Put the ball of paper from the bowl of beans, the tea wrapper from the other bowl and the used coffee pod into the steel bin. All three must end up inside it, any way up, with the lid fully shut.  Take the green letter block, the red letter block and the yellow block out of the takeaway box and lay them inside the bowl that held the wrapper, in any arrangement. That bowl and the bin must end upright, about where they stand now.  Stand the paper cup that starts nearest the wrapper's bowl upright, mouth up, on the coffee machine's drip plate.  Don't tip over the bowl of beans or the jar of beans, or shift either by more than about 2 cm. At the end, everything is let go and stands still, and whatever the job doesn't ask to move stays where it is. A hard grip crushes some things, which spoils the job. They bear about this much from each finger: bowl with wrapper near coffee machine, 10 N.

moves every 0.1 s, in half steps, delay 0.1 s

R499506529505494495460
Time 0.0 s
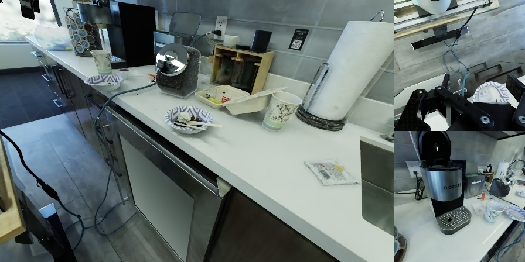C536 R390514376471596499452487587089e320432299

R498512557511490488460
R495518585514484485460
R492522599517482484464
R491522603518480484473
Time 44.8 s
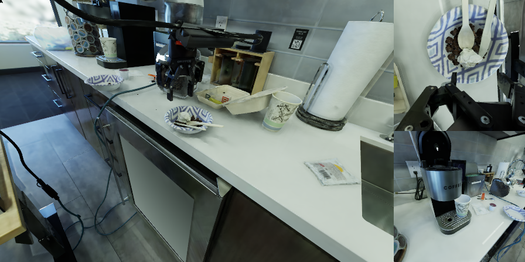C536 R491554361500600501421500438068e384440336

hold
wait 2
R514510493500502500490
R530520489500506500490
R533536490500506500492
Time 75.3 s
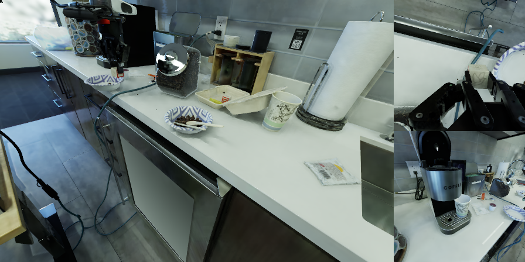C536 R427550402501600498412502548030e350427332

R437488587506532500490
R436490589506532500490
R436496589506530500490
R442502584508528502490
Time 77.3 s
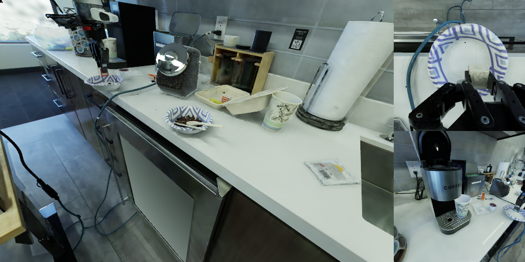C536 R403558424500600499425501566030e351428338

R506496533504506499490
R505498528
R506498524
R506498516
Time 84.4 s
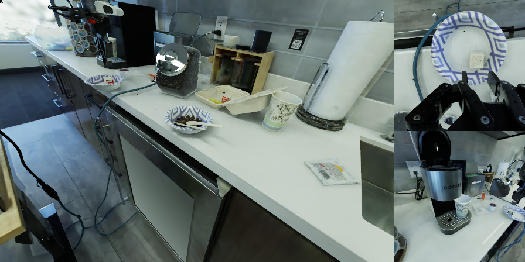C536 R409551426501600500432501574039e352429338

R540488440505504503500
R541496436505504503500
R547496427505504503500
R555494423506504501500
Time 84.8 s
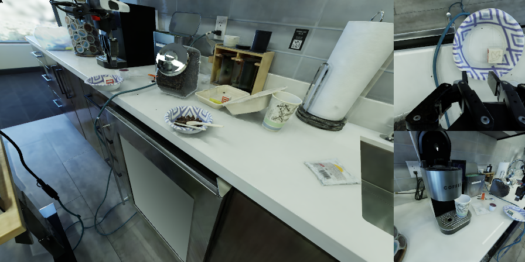C536 R418549419500600501435500576039e351428335

R557490422506504501500
R555490423506504501500
R554490425508504502500
R552490426508504502500
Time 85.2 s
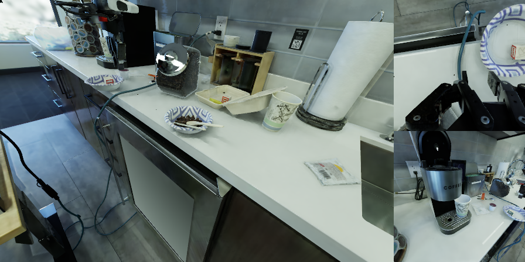C536 R429549408500600501437499577039e353428334

R553490429508504502500
R556490432508504502500
R561488437508506502500
R566488444508506502500
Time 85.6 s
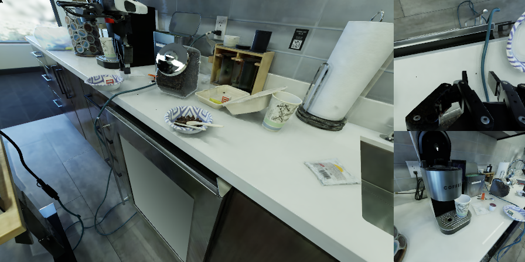C536 R439549397499600503439497579039e354428332

R572490452508506502500
R577494457508504502500
R584498463507504504500
R586500468507506504500
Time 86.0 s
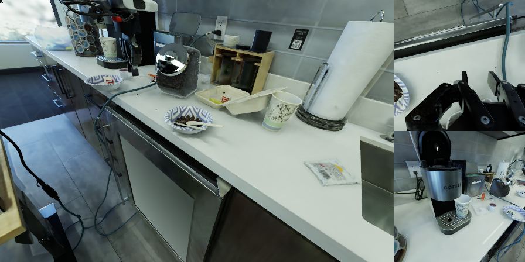C536 R449547388500600505442496581039e357428331

R591502474509506504500
R596502479509506504500
R599502486509506504500
R602502489507506504500
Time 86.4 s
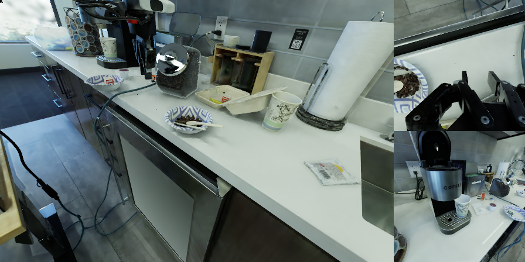C536 R462546382499600507445494583039e364430332

R602504495507506504500
R603504499509506504500
R604506506509506504500
R607506509509508504500
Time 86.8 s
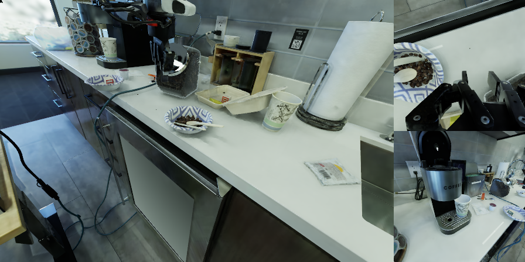C536 R476546380498600509449492585039e373434335

R608506513510508502500
R611508518510506502500
R609510525510506502500
R610510532510506502500
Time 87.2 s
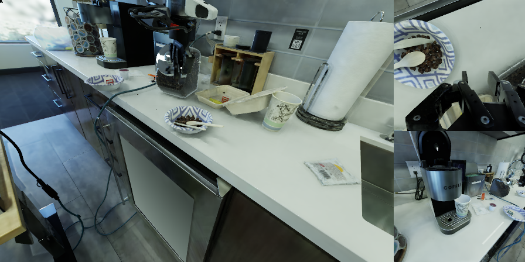C536 R490546380498599511453489587039e384441338

R605514543510506502500
R603516551509508504500
R600520560509508504500
R599522566510510502500
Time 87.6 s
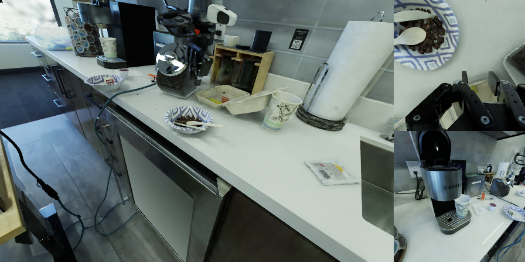C536 R503548385497599513454487588039e394450342

R592528567508510502500
R581530564508510502500
R568528558508510502500
R557526552508508502500
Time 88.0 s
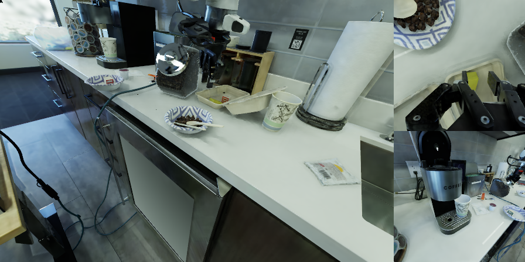C536 R514552392496599514456486589039e404462345

R547522543506508500500
R540518537506506500500
R533516533506506500500
R528512530506506500500
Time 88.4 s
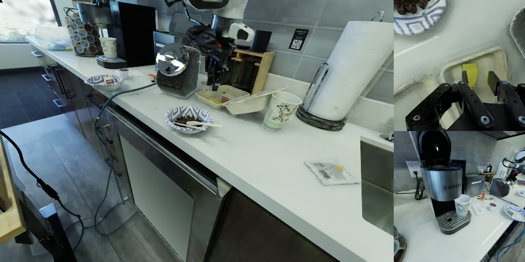C536 R519555397496599514457485589039e409472348

R526510527506506500500
R525510525506506501500
R522508520506506501500
R520506518506508500500
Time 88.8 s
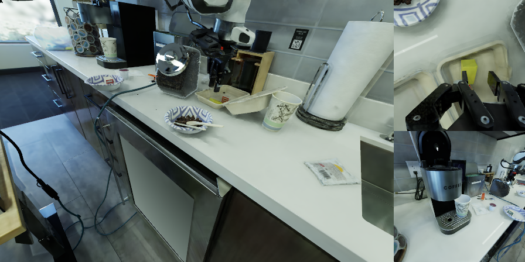C536 R521557399496599514457485589039e411478349

R518506517506508500500
R515504514506506500500
R511500513506506500500
R510500511506506500500
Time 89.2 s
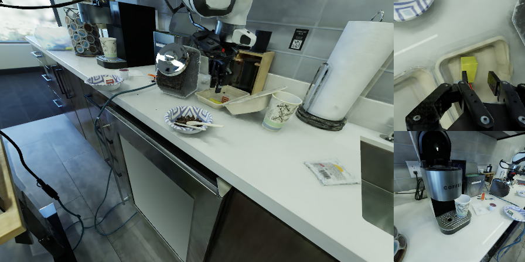C536 R523558400497599514457485589039e412481350

R508498508506506501500
R506498508506506501500
R506498508506506501500
R506500508506506501500
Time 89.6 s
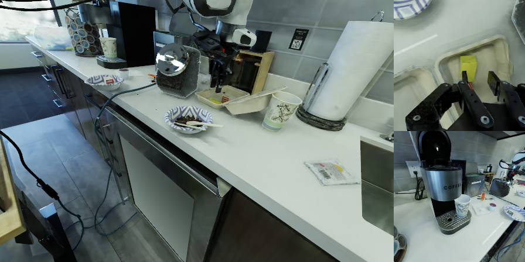C536 R523558401497599515458485589039e412483350

R505500503506504501500
hold
hold
hold
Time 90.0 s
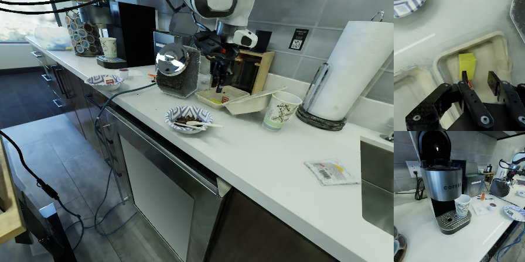C536 R524558401497598517460483590039e413484349

hold
R497498503
hold
hold
